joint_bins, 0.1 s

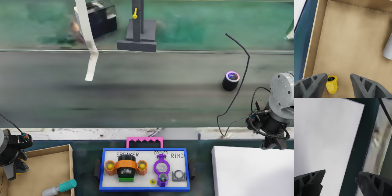R joints 65 -33 -76 -108 31 11 68, 362 -342 144, 0 0 -100, 98 18 0, 45. L joints 121 -14 -123 -116 5 40 -89, 304 371 84, 9 -12 -99, -93 -37 -4, 29. Camera 0 11 855, 58 -1 -81, 0 -100 1

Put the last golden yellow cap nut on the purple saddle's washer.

128 128 128 128 128 128 128 146 133 127 122 137 126 127 128 90
